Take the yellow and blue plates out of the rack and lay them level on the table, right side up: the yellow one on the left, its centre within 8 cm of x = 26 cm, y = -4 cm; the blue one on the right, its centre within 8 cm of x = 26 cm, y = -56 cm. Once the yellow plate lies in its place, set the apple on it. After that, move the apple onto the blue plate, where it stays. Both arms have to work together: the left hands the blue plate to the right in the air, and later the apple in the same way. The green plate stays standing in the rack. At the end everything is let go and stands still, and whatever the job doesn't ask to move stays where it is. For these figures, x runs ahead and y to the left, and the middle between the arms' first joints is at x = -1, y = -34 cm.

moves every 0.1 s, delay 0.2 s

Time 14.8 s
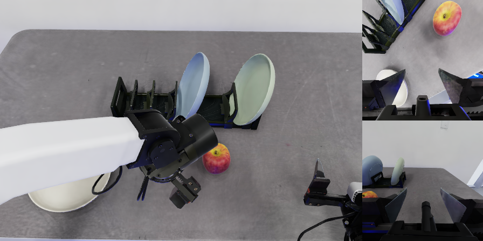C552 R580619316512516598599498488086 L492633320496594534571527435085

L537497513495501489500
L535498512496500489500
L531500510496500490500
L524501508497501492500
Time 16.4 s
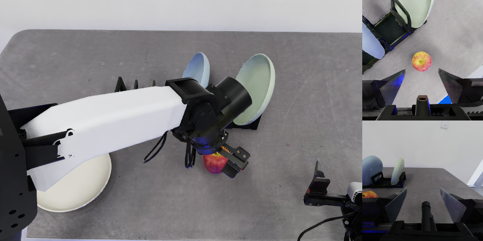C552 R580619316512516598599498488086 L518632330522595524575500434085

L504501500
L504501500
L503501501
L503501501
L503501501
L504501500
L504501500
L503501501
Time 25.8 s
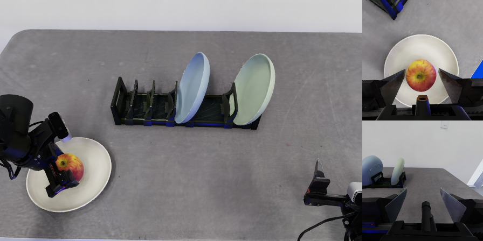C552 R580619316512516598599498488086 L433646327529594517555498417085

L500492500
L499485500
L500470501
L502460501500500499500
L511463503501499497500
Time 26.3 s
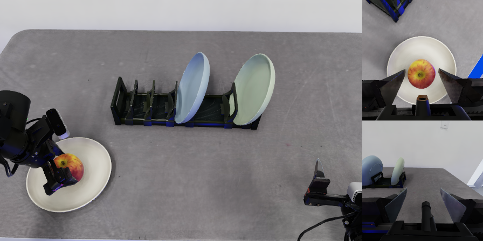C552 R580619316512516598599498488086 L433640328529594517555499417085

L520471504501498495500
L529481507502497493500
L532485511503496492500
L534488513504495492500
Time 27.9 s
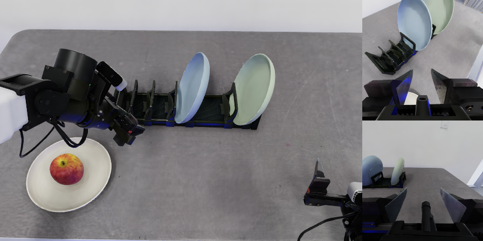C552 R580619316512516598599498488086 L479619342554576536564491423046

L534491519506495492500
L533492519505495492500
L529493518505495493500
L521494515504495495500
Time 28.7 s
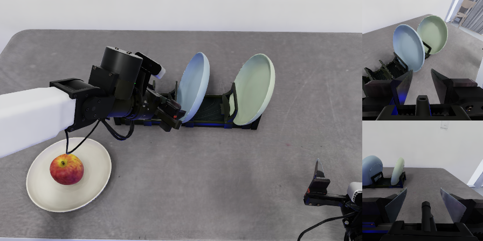C552 R580619316512516598599498488086 L499617351561564545567487427046

L509497509503497498500
L507498508502497499500
L507498507502497499500
L507499507502497498500
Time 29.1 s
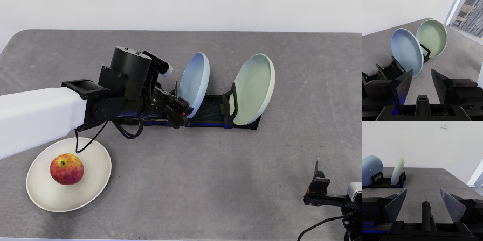C552 R580619316512516598599498488086 L502616352563562547568487428046

L508499508503498498500
L505498507502498499500
L502498506
L500498504
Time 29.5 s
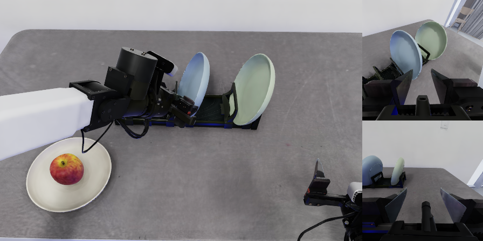C552 R580619316512516598599498488086 L505616353563561548568486428046

L500500503
L500501503
L500500503
L500500503
L500501504
L500501504
L500500503
L499499503
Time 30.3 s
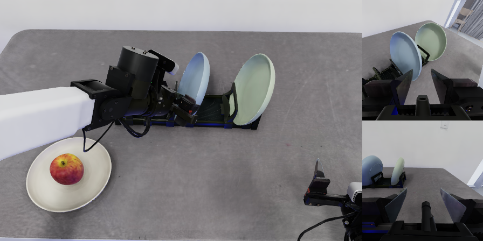C552 R580619316512516598599498488086 L505616353563561548568486428046

L499499504
L499500504
L500500504
L504503508
L508506512
L514511516502498499484
L518513519502498499484
L515510517502498499491
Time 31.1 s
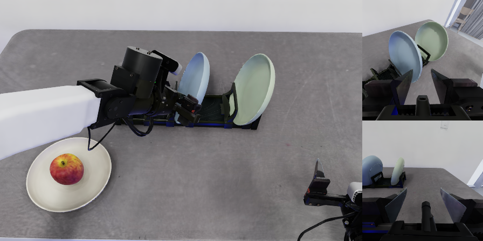C552 R580619316512516598599498488086 L508619356563561548568486428040

L509506512
L504501508502498500469
L502499506501498500469
L501500504501498500483
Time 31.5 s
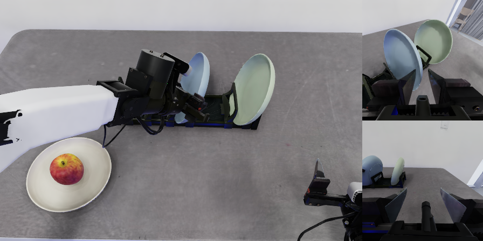C552 R580619316512516598599498488086 L512622359564560548568486428018

L501501503501499500495
L501500503501499500495
L501500503501499500495
L501497503
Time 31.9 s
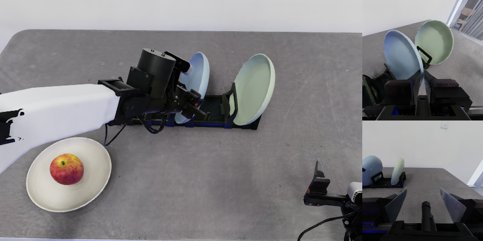C552 R580619316512516598599498488086 L512622360563560549568486428006

L502493502
L504481502
L506470502
L508458502503498499495
L507453501503498499495
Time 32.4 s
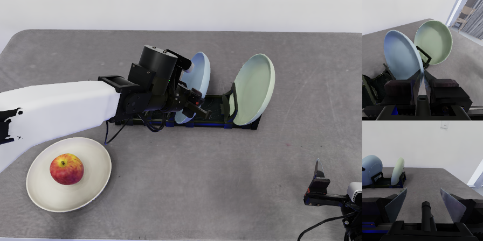C552 R580619316512516598599498488086 L513618359563562547568485428006

L506454500
L506456500
L504467501
L503477501
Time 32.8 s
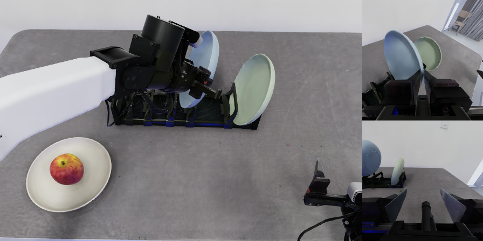C552 R580619316512516598599498488086 L516601359564560548568486428006

L500490502
L500495503
L500497504
L500496504
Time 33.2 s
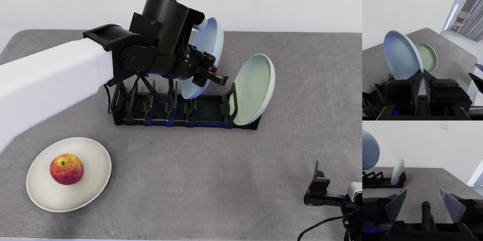C552 R580619316512516598599498488086 L517596358564561548568486428006

L501496504
L501496505
L501496505
L501496505
L501496505
L501496505
L501496504
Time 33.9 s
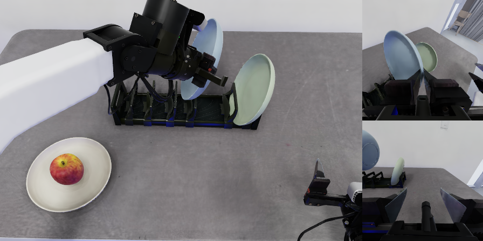C552 R580619316512516598599498488086 L517596358563561548568486428006

L501497502
hold
hold
hold
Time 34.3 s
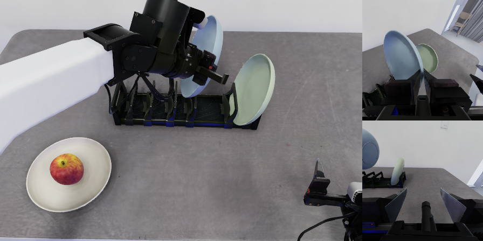C552 R580619316512516598599498488086 L517595359563560550569487429006

R497498501498499501460 L500500498501501502495
R495496501496499503460 L500500494501502504495
R489489502491498507472 L499500486502504509495
R485486503486497510492 L497500480504506513495
R482484504483496512500 L496499476505507516495
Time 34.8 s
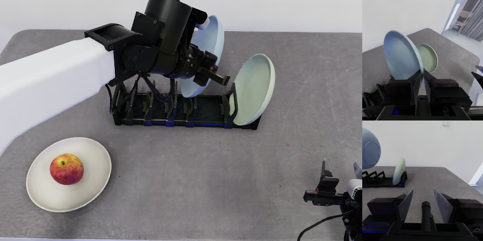C552 R577617317509522597600501490047 L517596357561562549568490427006

R480486504482496513500 L495498475506508517495
R478487503482496513500 L494501474505508518495
R478487502481496513500 L493501473505508519495
R479487502481496513500 L492501474505508519495
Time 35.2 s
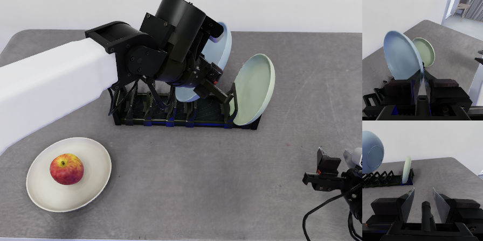C552 R570610319499543590599514494046 L517595348553570548561508421006

R478487502481495513500 L492501474505508519495
R478487501481495513500 L491501475506508518495
R478487501481495513500 L490501474506508518495
R478487501480495513500 L489501475505507518495
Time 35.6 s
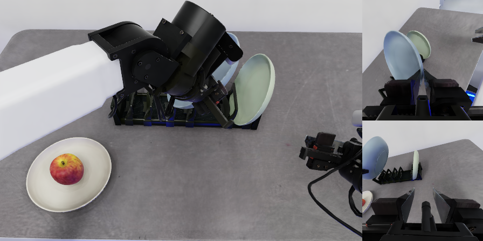C552 R562603320485561578596529496046 L515595339542577548549526417006

R478487501480495513500 L489502475505507519495
R478486501480495512500 L488501476505507519495
R477486500481495512500 L488500476506507519495
R477487500481496512500 L487499477506507519495
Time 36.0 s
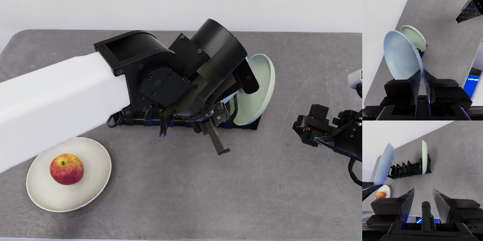C552 R553596322470573561590543494046 L513596329529581550533541415006

R477487500480496513500 L486499477505507519495
R478488500481496512500 L486499479505507518495
R480490499483496511500 L487499481505506516495
R485493499486497508500 L489500486504504513495
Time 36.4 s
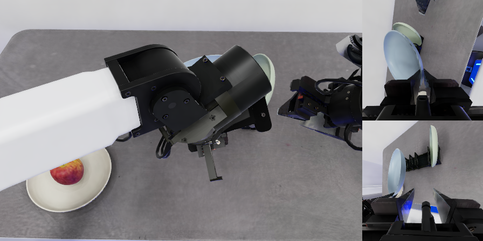C552 R545591324455579542583554487046 L511595320517583554514552416006

R488494499489497507500 L490499489503503511495
R489496499490497506500 L490499492503502509495
R490497499491498505500 L491500492502502509495
R491499500492498504500 L492501494502502508495
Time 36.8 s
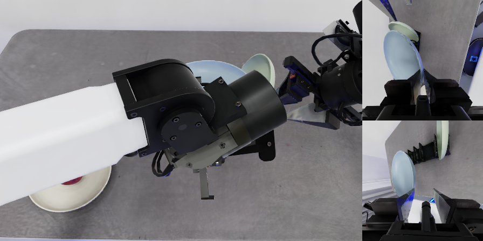C552 R540587324446579529578560483046 L509595315510582557503557418006

R492499499493498504500 L492501494502502508495
R494499499495499503500 L493500497502501506495
R494499499495499502500 L493500496501501506495
R493499500494499503500 L493500496502501506495
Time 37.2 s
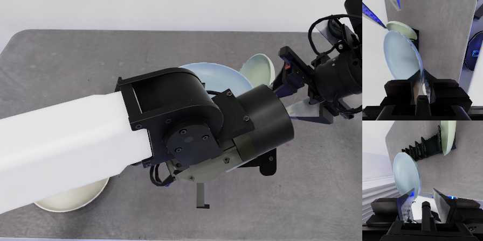C552 R537587325442578523576562480046 L508595313507581558497558419006

R494500499495499503500 L493500496502501506495
R497501498496499501500 L494501498501501505495
L494501500501500503495
R499502499 L495500501
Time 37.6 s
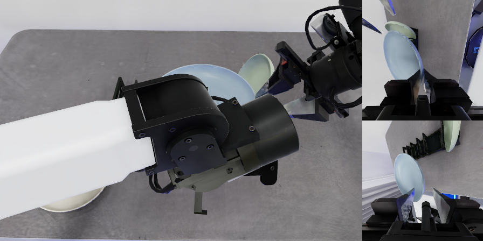C552 R536586325440577519574563478046 L507594312505581559494559419006

R499502499 L495500501
L495499501
L495499501
L495498501
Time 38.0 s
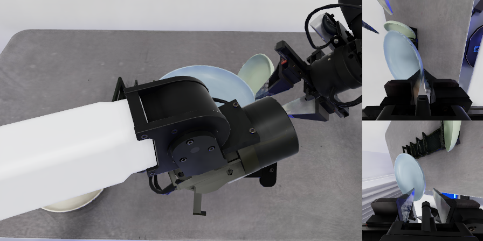C552 R535586325440578518574563478046 L507595312504581559493559419006

L495498501
L495499501
L495499501
L495498501
L495498501
L495498501
R497506500 L495498501
R494512500501500498500 L495498501
R492515502501500498484 L496499500
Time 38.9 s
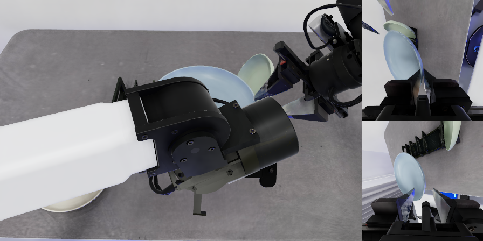C552 R535587324440578517575563477046 L507595312504581559493559419006

R493512504502501498484 L497499500
R495510505501502499491 L497500500
R496508504 L497500500
R496507504 L498500500
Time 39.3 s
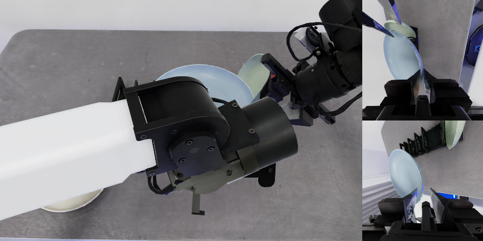C552 R532592325441579517576562478031 L507595312504581559493559420006

R497505503
R498505503
R497506503 L498499500
R497506503 L498500500
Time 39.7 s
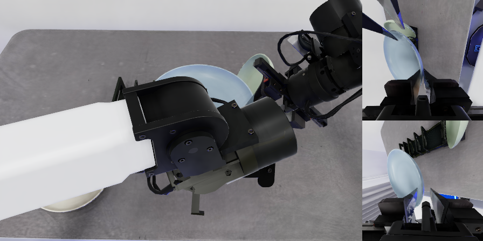C552 R530594325441579517576562478031 L507595312504581559493559420006

R499503502501501499469
R501501502501501499469
R502501502501501499483
R502501501501500499495
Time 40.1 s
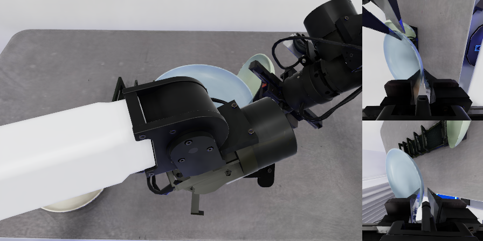C552 R529595325440578517575562477005 L506595312504581559492559420006

R502501501501500499495
R502501501501500499495
R502502502
R503502502
R502501501
R502501501
R502501501
R502501501
R502501501
R502501501
R502501501
R502501501
R502501501
R501501501
R501501501
R501501501 L500499500500500500540
R501501501 L500499500500500500540
L502500500499500500540
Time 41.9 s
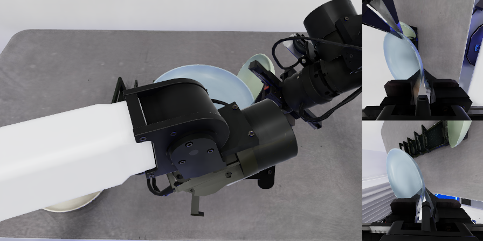C552 R529595326441579518576561479005 L506594312503580560492560420014

R496497498499500503495 L504504498498501499526
R496497498499500503495 L504505498498501499512
R497497499 L505505498
R497497500 L505504498
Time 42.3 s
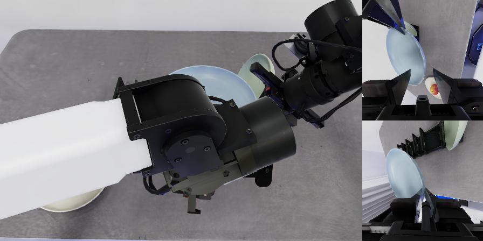C552 R530596326443580518577560478005 L505594312502579561492561421059

R497497500 L505504498
R497497500 L505503499
R497497500 L505498494
R497497500 L504493490
R500499497 L495493486497500496500
R503501494 L488495484496499493500
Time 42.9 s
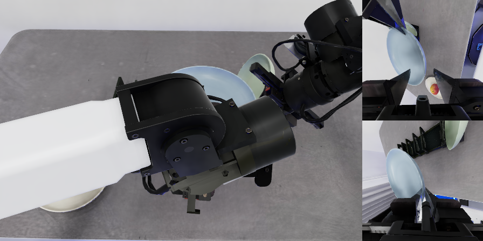C552 R530596326442579518576561478005 L505591311503579561493561421059

R509505488500502501495 L479504489495498489526
R514507484 L476513493495498486526
R518511483500503500495 L476519498494498484516
R519513484 L478519500495499483500
